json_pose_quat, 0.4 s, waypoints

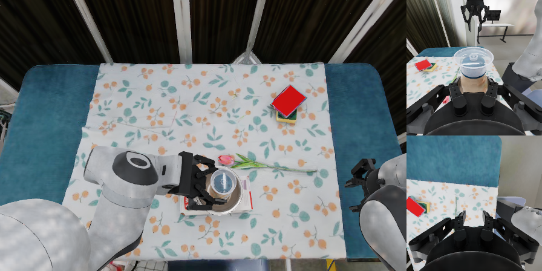R 341 -356 237, 0 0 -100, -100 -8 0, 44. L 353 -48 169, 0 -87 -49, -100 0 0, 61. Camera 224 -1 843, 37 2 -93, 7 -100 1
{"right": {"position": [0.341, -0.356, 0.237], "rotation": [0.000, 0.735, -0.678, 0.001], "gripper": 0.044}, "left": {"position": [0.353, -0.048, 0.169], "rotation": [0.355, 0.610, -0.612, 0.356], "gripper": 0.061}}

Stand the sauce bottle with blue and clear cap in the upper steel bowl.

{"left": {"position": [0.350, -0.045, 0.166], "rotation": [0.355, 0.613, -0.612, 0.352], "gripper": 0.085}}
